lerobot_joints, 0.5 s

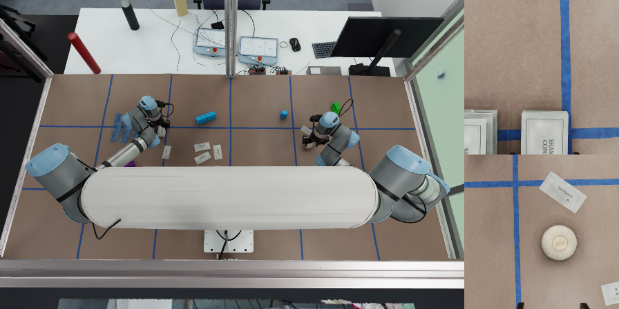R joints 51 -89 115 -83 123 51, 427 -459 140, 0 0 -100, -5 -100 0, 58. L joints -52 -114 -77 -112 -124 -48, 583 419 22, 0 0 -100, -5 -100 0, 59. Camera -160 4 1564, 35 -1 -94, -1 -100 1
{"right_j1.pos": 51.5, "right_j2.pos": -89.4, "right_j3.pos": 114.6, "right_j4.pos": -83.5, "right_j5.pos": 122.5, "right_j6.pos": 51.0, "right_grip.pos": 67, "left_j1.pos": -52.1, "left_j2.pos": -114.3, "left_j3.pos": -76.6, "left_j4.pos": -112.1, "left_j5.pos": -124.1, "left_j6.pos": -48.1, "left_grip.pos": 67}

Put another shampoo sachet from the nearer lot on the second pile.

{"right_j1.pos": 51.5, "right_j2.pos": -89.4, "right_j3.pos": 114.6, "right_j4.pos": -83.5, "right_j5.pos": 122.5, "right_j6.pos": 51.0, "right_grip.pos": 66, "left_j1.pos": -52.4, "left_j2.pos": -114.2, "left_j3.pos": -77.8, "left_j4.pos": -110.8, "left_j5.pos": -124.3, "left_j6.pos": -47.8, "left_grip.pos": 66}
